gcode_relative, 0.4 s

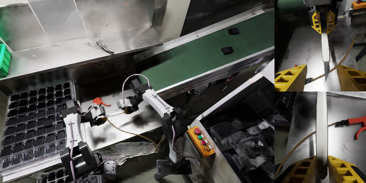R 307 78 157, -19 61 -77, 91 41 10, 16. L 259 198 197, 40 -75 -53, -91 -39 -15, 47. Camera -117 21 983, 57 -2 -82, -1 -100 2

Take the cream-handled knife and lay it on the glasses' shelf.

T1 G91 G1 X0.1 Y0.4 Z0.1 A0.0 B0.0 C0.0 S0.0
T2 G91 G1 X10.0 Y-20.1 Z-12.8 A-0.2 B0.3 C0.0 S45.7
